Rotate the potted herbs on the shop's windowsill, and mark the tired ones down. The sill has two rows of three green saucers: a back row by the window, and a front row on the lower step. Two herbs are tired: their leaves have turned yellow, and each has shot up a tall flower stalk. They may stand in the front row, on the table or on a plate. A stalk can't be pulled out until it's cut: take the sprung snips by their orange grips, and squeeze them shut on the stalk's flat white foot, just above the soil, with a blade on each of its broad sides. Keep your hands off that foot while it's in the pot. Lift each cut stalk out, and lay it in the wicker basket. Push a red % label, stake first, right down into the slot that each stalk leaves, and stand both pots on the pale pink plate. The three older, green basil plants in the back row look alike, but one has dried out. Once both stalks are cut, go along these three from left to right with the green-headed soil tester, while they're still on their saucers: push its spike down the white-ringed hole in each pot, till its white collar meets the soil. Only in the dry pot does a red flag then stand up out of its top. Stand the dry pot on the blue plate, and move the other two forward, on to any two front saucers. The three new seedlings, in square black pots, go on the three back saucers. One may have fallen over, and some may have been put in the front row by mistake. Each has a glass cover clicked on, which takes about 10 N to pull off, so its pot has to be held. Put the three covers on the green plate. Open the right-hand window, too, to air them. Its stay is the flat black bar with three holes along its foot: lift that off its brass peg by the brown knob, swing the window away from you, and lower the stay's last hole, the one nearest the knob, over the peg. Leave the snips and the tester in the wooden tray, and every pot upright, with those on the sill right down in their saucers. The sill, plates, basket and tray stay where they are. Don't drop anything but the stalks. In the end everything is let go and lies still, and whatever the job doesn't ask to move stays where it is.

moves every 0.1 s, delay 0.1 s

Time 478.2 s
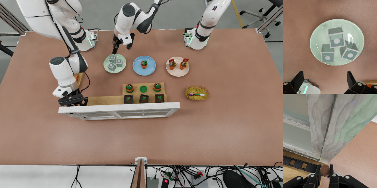C570 R394699290501584445408479466020e378578412 L442692410458591506485499401087e558604482

R506494507498516503490
R506497506498517501490
R507498503497518500490
R508499502496518500490
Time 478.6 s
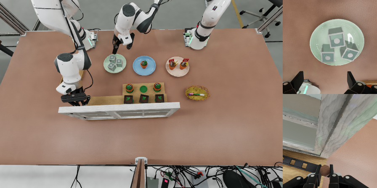C570 R395697294490584448405476480020e389578419 L442692410458591506485499401087e558604482

R509499501496518500490
R510499500496518500490
R510499499496518500490
R511499497495518501490
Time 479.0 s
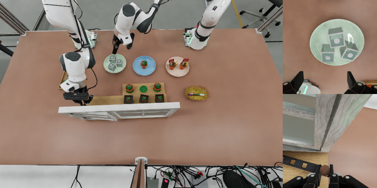C570 R397698298482585451403478498020e396579424 L442692410458591506485499401087e558604482

R511498495495518501490
R512498494494518501490
R512498493494517502490
R512498492494517502490
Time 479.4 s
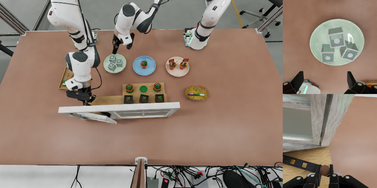C570 R400700302475586455403480516020e402581427 L442692410458591506485499401087e558604482

R512498491493517502490
R513497490493518502490
R513497490493518503490
R513496490493518503490
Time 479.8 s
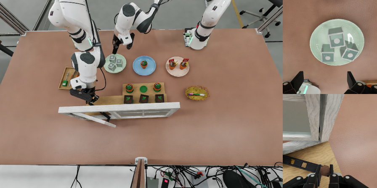C570 R403701304469586460407483534020e408584429 L442692410458591506485499401087e558604482

R513496488493517504490
R513496487492517504490
R512496486492516504490
R511495485492515504490
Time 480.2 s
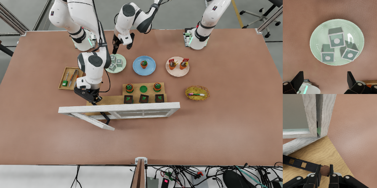C570 R408703306463587466415484550020e413588430 L442692410458591506485499401087e558604482

R509495484492513504490
R508495484493512504490
R507496483493511504490
R507496484493511504490
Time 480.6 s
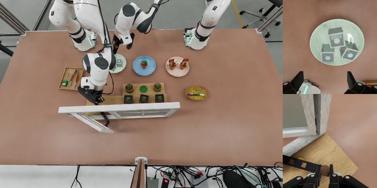C570 R412703307459586470422485561020e417592431 L442692410458591506485499401087e558604482

R505496483493510504490
R502496483493507504490
R499496483494504504490
R497495483494502504490
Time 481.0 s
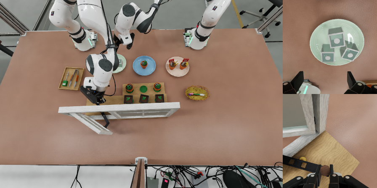C570 R414703307457586472427485567020e419594431 L442692410458591506485499401087e558604482

R497495484495502504490
R497495484495501504490
R497495484495501504490
R497495487496501503490
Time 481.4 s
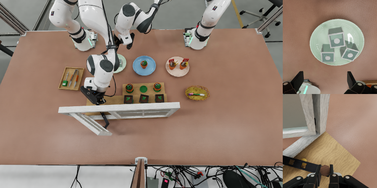C570 R414703306456585471428486568020e420596430 L442692410458591506485499401087e558604482

R498496491497500502490
R500496495
R501496499
R501497501
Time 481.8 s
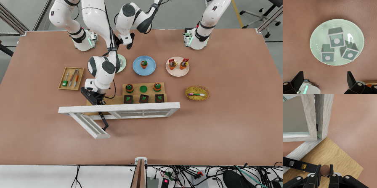C570 R413703303453582469429485569019e422599430 L442692410458591506485499401087e558604482

R502497501
R502497501
R502497501
R502497501
R502497501
R502497502
R502498502
R502498502
R501499502
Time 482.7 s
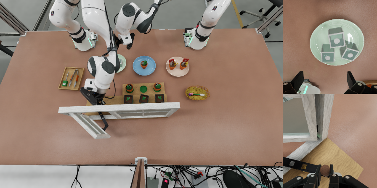C570 R413702302453582469429486569019e422598430 L442692410458591506485499401087e558604482

R501500502
R500501502
R500502502
R500502503
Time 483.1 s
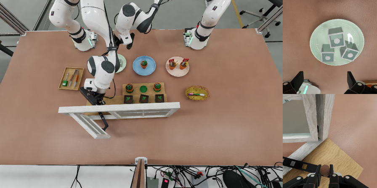C570 R413702302453583468429486569019e421598430 L442692410458591506485499401087e558604482

R500503503
R500503502
R500503502
R500503502
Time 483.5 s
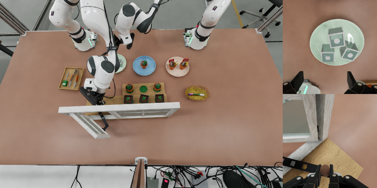C570 R413702302454583468429486569019e421597430 L442692410458591506485499401087e558604482

R499505503499500499490
R498507505497500499490
R498507505497501499490
R499505505
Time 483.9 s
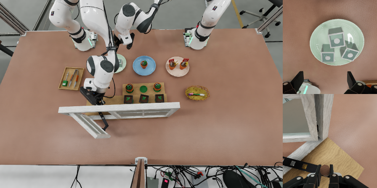C570 R413703303455583467428488569019e421597430 L442692410458591506485499401087e558604482

R499502505
R498501504
R498501503
R497502503499500500490
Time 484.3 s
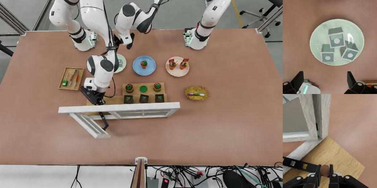C570 R413703303456583466429490569019e421597431 L442692410458591506485499401087e558604482

R497504503
R497506503497500499490
R497506503497500499490
R497508503496500499490
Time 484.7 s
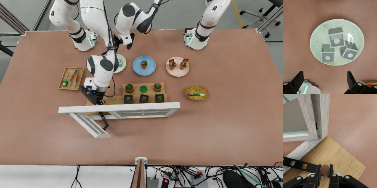C570 R413704303457583464428492569019e421597431 L442692410458591506485499401087e558604482

R497508503496500498490
R497509503495500498490
R497509502495500498490
R497509502495500498490
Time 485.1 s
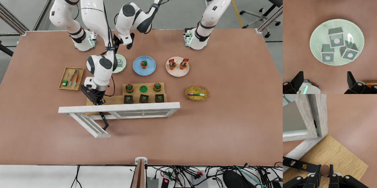C570 R413707304459582460428497569019e422597432 L442692410458591506485499401087e558604482

R497508501496501498490
R497505500497501499490
R498504500
R498504500
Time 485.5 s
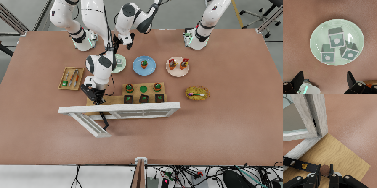C570 R413708304461582457427501569019e422597433 L442692410458591506485499401087e558604482

R498504500
R498504500
R498504500
R498504500
R498504500
R497504500
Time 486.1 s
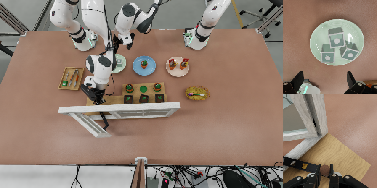C570 R413708304461582457428502569020e422597433 L442692410458591506485499401087e558604482

R497504500
R497504500
R497504500
R497502500
R497501500
R497501500500501501517
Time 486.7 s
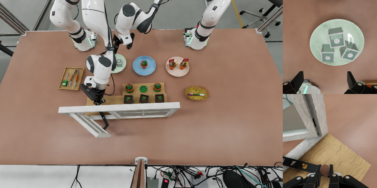C570 R413708304461581457428502569020e422597434 L442692410458591506485499401087e558604482

R497501500500501501517
R497501500500501501517
R498500499500501501507
R498498496
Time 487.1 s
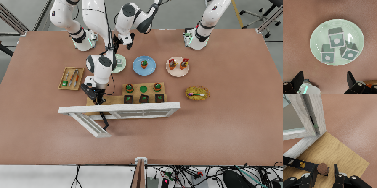C570 R413709306461582457428502570037e423597434 L442692410458591506485499401087e558604482

R498497494
R498496494
R499496494
R501497495
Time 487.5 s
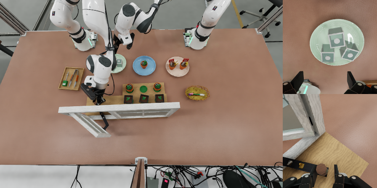C570 R412709306461581457429502570037e423597434 L442692410458591506485499401087e558604482

R502498496
R501499497
R503494502
R505488506
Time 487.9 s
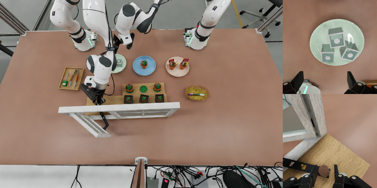C570 R412708305460581457429502570037e423598435 L442692410458591506485499401087e558604482

R509481510
R512477515
R515472519
R516470523
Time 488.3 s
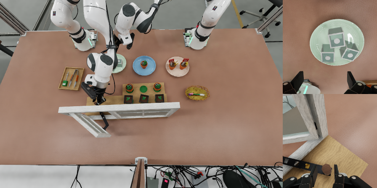C570 R415703305459580456429502570037e424597438 L442692410458591506485499401087e558604482

R515468523502500498525
R512469523502500497525
R509470522503500497540
R507471521503500498533
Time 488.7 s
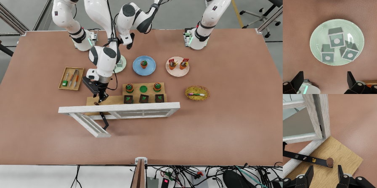C570 R420694309459579455428502570057e423594445 L442692410458591506485499401087e558604482

R503479518503500498525
R501486515503499498512
R498494512
R495498510
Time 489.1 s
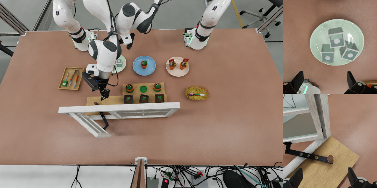C570 R423687312460580456428503570088e421591448 L442692410458591506485499401087e558604482

R494500510
R495501510
R495501510
R495501510
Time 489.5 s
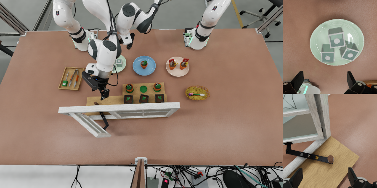C570 R422686312460580456428502570088e420590448 L442692410458591506485499401087e558604482

R497501509
R499501508
R502500505
R503500502
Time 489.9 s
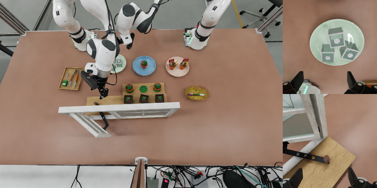C570 R421687314459581457428501570088e418588448 L442692410458591506485499401087e558604482

R503500499
R502500498
R501501497
R501501497
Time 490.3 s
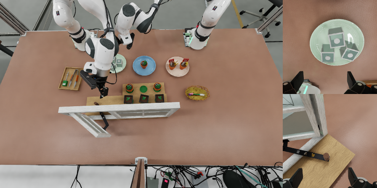C570 R421686315461582458428502569088e416586448 L442692410458591506485499401087e558604482

R500501497
R499500496
R498500496
R498500496
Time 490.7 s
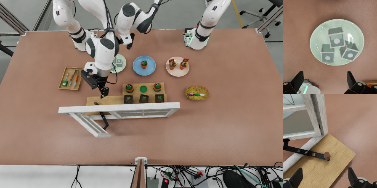C570 R422687315462582458428502569088e416586448 L442692410458591506485499401087e558604482

R498500497
R497500497
R497500497
R498500497
R498499497
R500499498
hold
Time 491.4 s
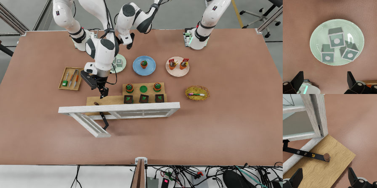C570 R421687314461581457428502569088e416587448 L442692410458591506485499401087e558604482

R501499499
R501498499
R501498499
R501498499
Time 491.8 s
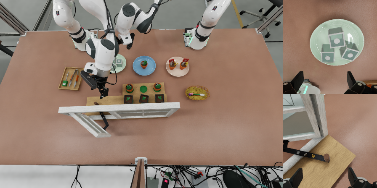C570 R421687314461581457428502569088e417587448 L442692410458591506485499401087e558604482

R501498499
R501499499
R501499500
hold
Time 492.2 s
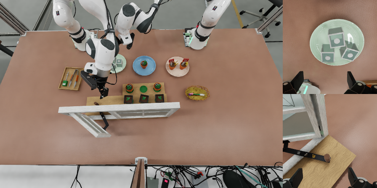C570 R421687314461581457428502569088e417587448 L442692410458591506485499401087e558604482

hold
hold
hold
hold
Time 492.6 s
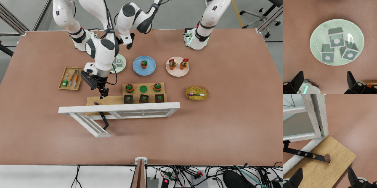C570 R421686314461581457428502569088e417587448 L442692410458591506485499401087e558604482

done
